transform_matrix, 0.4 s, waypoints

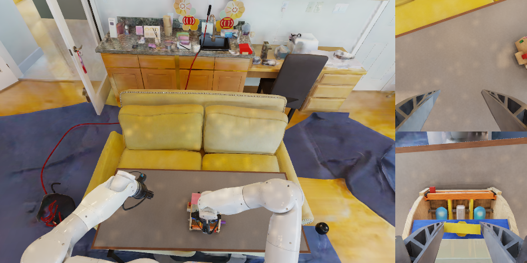R 333 -2 333, 15 0 -99, 3 100 1, 44. L 417 326 410, 33 -10 -94, -31 -95 0, 59. Camera -59 54 1451, 67 1 -74, 5 -100 3
right matrix: -0.988 0.027 0.149 0.333 0.028 1.000 0.003 -0.002 -0.149 0.008 -0.989 0.333; gripper: 0.044
left matrix: 0.893 -0.307 0.329 0.417 -0.289 -0.952 -0.102 0.326 0.345 -0.004 -0.939 0.410; gripper: 0.059

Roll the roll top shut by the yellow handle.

right matrix: -0.958 0.018 0.285 0.307 0.019 1.000 0.001 -0.003 -0.285 0.006 -0.958 0.302; gripper: 0.038
left matrix: 0.893 -0.306 0.330 0.417 -0.288 -0.952 -0.103 0.326 0.346 -0.003 -0.938 0.410; gripper: 0.060
